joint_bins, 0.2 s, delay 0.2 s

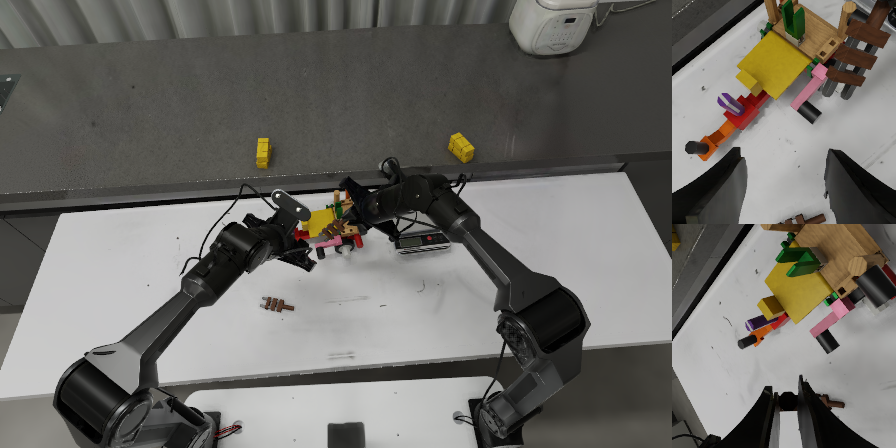R joints 26 97 -87 26 52 50, 366 -27 218, 30 56 -77, -43 -64 -63, 9. L joints -34 82 -69 5 46 5, 321 92 212, 52 -25 -81, -62 -76 -17, 43. Camera -98 10 933, 53 -1 -85, -5 -100 -2

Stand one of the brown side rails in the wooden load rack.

130 140 105 109 136 118 0 139 139 119 119 128 115 113
